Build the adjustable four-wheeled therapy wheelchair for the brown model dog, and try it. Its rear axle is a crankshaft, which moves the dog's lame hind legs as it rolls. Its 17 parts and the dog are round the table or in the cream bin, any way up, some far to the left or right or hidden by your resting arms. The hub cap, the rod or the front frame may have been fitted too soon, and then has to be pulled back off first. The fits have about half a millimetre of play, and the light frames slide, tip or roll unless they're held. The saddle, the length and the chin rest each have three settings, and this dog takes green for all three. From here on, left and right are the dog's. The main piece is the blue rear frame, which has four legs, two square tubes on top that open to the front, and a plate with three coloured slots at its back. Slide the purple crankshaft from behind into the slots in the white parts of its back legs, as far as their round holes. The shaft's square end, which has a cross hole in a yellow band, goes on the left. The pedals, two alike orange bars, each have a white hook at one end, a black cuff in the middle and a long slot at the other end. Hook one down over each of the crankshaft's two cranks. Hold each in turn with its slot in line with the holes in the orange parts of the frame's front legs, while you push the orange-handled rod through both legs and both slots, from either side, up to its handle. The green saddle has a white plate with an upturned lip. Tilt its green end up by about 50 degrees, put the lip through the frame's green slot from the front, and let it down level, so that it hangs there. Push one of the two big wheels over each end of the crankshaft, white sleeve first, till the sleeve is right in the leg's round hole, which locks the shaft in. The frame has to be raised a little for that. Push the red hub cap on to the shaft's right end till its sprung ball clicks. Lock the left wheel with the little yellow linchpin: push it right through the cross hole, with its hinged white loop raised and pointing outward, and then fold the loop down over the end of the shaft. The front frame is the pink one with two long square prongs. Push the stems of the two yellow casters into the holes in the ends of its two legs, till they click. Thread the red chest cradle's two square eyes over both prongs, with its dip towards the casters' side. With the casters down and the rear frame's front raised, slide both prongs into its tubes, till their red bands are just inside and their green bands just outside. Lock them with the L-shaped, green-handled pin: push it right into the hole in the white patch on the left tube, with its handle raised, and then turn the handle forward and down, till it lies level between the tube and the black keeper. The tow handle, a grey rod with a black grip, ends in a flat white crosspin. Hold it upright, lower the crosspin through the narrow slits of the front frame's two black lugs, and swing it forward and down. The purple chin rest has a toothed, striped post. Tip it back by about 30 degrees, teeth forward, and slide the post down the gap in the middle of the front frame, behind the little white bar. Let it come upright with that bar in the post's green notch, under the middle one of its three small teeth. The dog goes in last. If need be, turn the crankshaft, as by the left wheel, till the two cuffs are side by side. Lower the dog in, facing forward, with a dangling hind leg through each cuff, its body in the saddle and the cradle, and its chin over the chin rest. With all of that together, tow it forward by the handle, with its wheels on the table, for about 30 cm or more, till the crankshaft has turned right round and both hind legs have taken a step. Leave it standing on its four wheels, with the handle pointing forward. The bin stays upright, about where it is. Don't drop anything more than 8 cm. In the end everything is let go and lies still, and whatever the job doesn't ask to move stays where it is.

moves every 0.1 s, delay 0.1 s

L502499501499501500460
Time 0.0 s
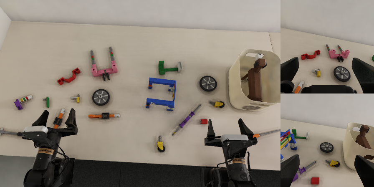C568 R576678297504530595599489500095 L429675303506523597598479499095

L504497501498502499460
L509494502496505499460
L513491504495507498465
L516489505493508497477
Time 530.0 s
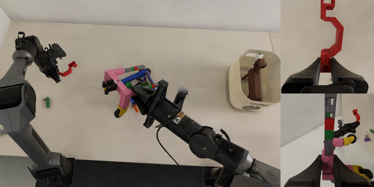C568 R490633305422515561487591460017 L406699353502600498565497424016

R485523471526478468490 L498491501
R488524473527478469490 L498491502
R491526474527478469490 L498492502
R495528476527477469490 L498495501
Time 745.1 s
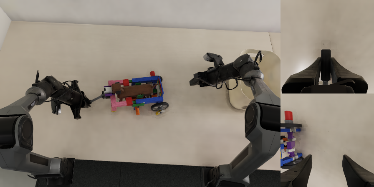C568 R559702339448585508585551511051 L443705322537593505479503598015

L472496491500499502500
L472496491
L472496491500500501500
L472496491500500501500
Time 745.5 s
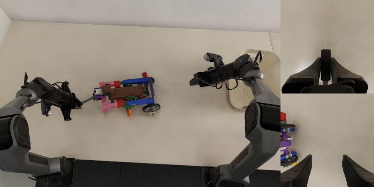C568 R559702339448585508585551511051 L433705320535594505479503598015

L472496492500500502500
L473495492
L473495494500500502500
L472495495
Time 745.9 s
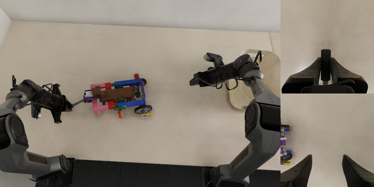C568 R559702339448585508585551511051 L424705318532594504478503598015

L472495495501500502500
L471496494
L472497494500500501500
L472497494500500501500
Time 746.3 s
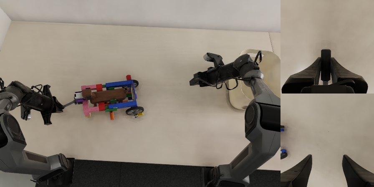C568 R559702339448585508585551511051 L414705317530595505478502598016

L472497494499500502500
L472497494
L472497494499500502500
L472496494
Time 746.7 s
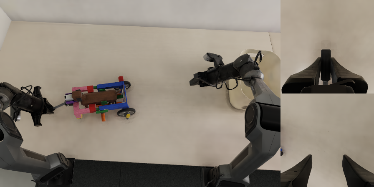C568 R559702339448585508585551511051 L405705315528596504478502598016

L472496494
L472496493500500501500
L472497493500500502500
L473497493
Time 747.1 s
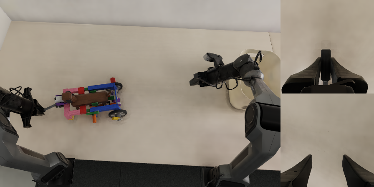C568 R559702339448585508585551511051 L395705314526597504478502598016

L472496494500500502500
L472496494
L472496494499500502500
L473496493
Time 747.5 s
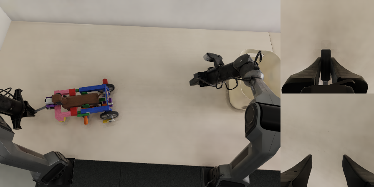C568 R559702339448585508585551511051 L386705312523597504479501598016

L479501494
L485507495500499501500
L492511497
L495512499
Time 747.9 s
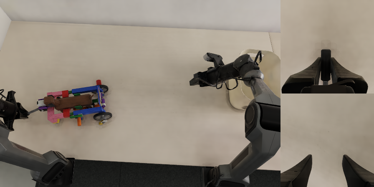C568 R559702339448585508585551511051 L380708311523597503478502598016

L497508499
L501507499
L503508499
L505509499
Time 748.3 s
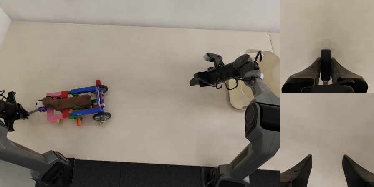C568 R559702339448585508585551511051 L379710311522597503479502598016

L505510499
L505511499
L504509499
L504508500
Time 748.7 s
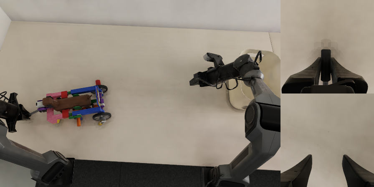C568 R559702339448585508585551511051 L380712311523597503478502598016

L503507500
L502506500
L502505499
L501503499
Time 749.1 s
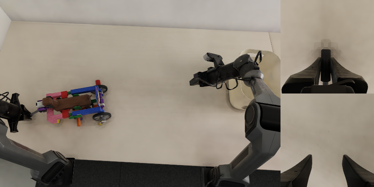C568 R559702339448585508585551511051 L381713311523597503478502598015

L501503499
L500503500
L500502500
L500502499
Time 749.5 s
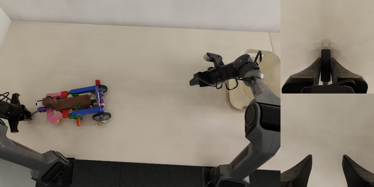C568 R559702339448585508585551511051 L381713311523597503478502598015

hold
hold
hold
hold
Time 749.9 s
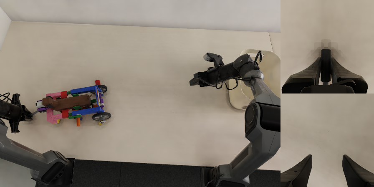C568 R559702339448585508585551511051 L381714311523597503478502597015

hold
hold
L500499501500501501516
L500499501500501500516
L500499500500500500510
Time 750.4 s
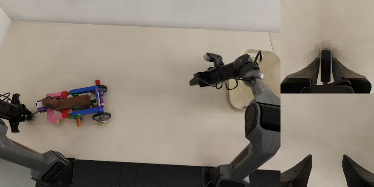C568 R559702339448585508585551511051 L380714312521598505477500597030

L502499499
L503499499
L503499499
L503499499
L502499499
hold
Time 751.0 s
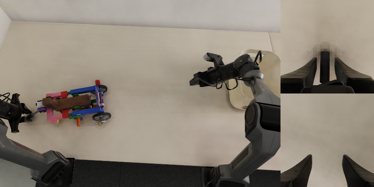C568 R559702339448585508585551511051 L381714311521598504478501597031

hold
L498492500
L497485499
L494475499
